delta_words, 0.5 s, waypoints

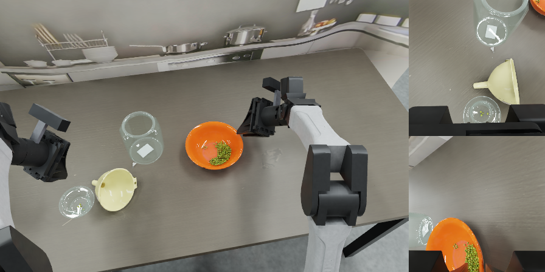R 115 748 537, -62 66 43, 77 61 16, 25. L -358 667 355, 29 87 41, 85 -3 -53, 23. Camera 824, 0 82 58, 100 0 0

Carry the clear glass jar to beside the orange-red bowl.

R left 6 up 36 near 21 tipaway 1 cw 1 tipright 1 L right 35 up 10 away 29 tipaway 2 ccw 13 tipright 11 close 1
